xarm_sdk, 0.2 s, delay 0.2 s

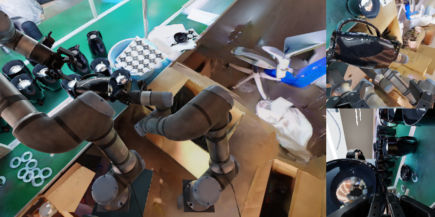R 453 245 267, 14 98 -17, -2 -17 -99, 6. L 436 356 466, -9 -74 -66, 27 -66 70, 88. Camera -100 -11 1082, 51 -2 -86, 1 -100 2
right.set_servo_cartesian([453.0, 244.6, 266.9, -99.7, 0.0, -8.3])
right.set_gripper_position(58)
left.set_servo_cartesian([435.9, 356.2, 466.4, 133.2, 15.0, 6.7])
left.set_gripper_position(850)

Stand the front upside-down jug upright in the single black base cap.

right.set_servo_cartesian([452.9, 233.8, 266.8, -89.9, -0.1, -7.7])
right.set_gripper_position(2)
left.set_servo_cartesian([477.8, 416.0, 363.1, 103.5, 24.8, 0.2])
